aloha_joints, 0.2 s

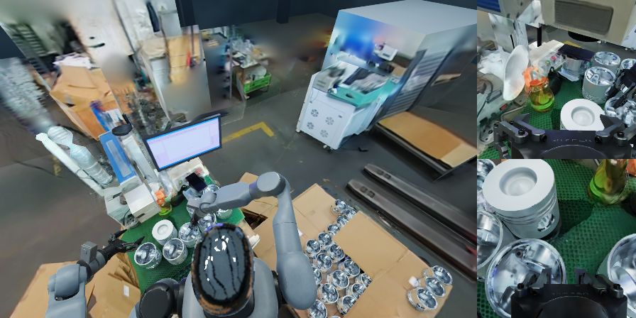R joints 40 90 -92 86 105 -29 -3, 397 239 70, 0 49 -87, 98 -16 -10, 34. L joints 131 -50 -111 -122 -51 35 52, 297 453 253, 74 -31 -60, -39 -92 0, 103. Camera -84 -33 1177, 66 -3 -75, -7 -100 -2
[2.294, -0.881, -1.937, -2.124, -0.899, 0.610, 0.909, 1.00, 0.694, 1.568, -1.599, 1.506, 1.825, -0.514, -0.052, 0.33]

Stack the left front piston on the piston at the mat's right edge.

[2.294, -0.881, -1.937, -2.124, -0.899, 0.610, 0.909, 1.00, 0.691, 1.569, -1.599, 1.508, 1.825, -0.514, -0.049, 0.00]
